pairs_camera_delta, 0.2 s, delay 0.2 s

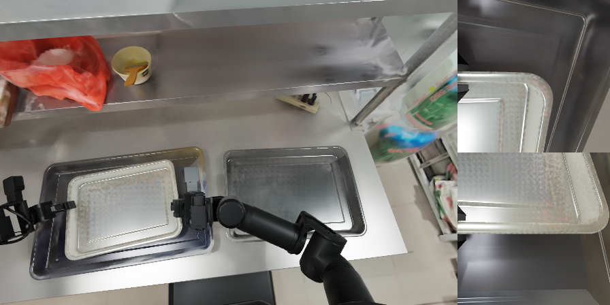R -183 187 860, -48 11 87, 88 0 48, 13. L -563 189 848, 30 -3 95, 89 -35 -29, 13. Camera 909, 2 -40 -92

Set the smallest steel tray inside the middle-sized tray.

R: position x=+45 y=-29 z=-56 rotation rx=+0.4 ry=+0.1 rz=+0.5 grip=-13 | L: position x=+44 y=-35 z=-54 rotation rx=+0.7 ry=-0.1 rz=+0.9 grip=-13
